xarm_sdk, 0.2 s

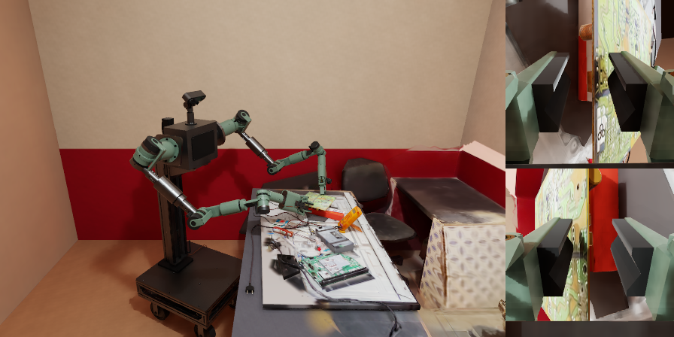R 758 63 88, 44 78 -44, -2 -49 -87, 26. L 765 254 85, 33 -82 -47, -1 -50 86, 25. Base. Head 0 40. Camera 1275 -1441 874, -47 82 -34, 87 50 0
right.set_servo_cartesian([757.9, 62.7, 87.9, -116.9, -11.4, -23.7])
right.set_gripper_position(288)
left.set_servo_cartesian([765.2, 253.5, 85.2, 118.6, -9.9, 16.7])
left.set_gripper_position(285)
base.move(0.0, 0.0, 0.0)
head.move(0.0, 39.9)

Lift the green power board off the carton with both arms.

right.set_servo_cartesian([757.6, 62.8, 99.1, -116.8, -11.4, -23.7])
right.set_gripper_position(239)
left.set_servo_cartesian([764.9, 253.6, 96.5, 118.6, -9.9, 16.7])
left.set_gripper_position(226)
base.move(-0.1, 0.0, 0.0)
